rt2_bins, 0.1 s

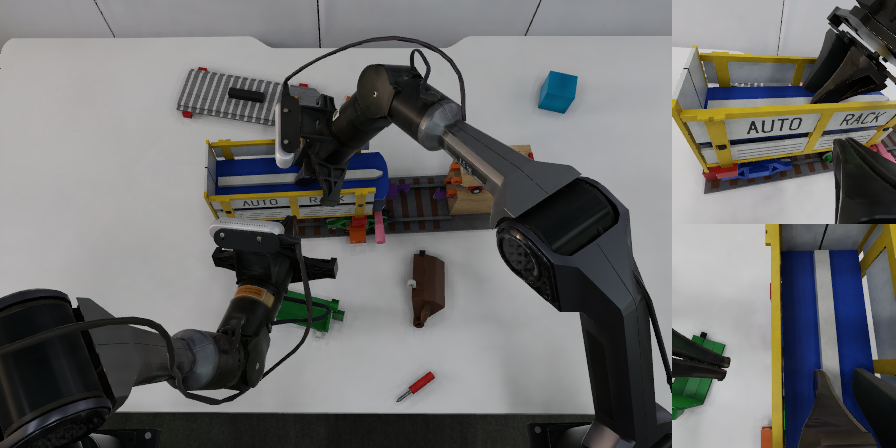R 392 52 133, -1 51 -86, 100 3 1, 24. L 298 68 149, 88 -24 -40, -18 -97 18, 0. Camera 11 5 845, 38 0 -92, -2 -100 -1

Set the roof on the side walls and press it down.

0 128 126 132 128 128 128 197 128 128 128 128 128 128 255
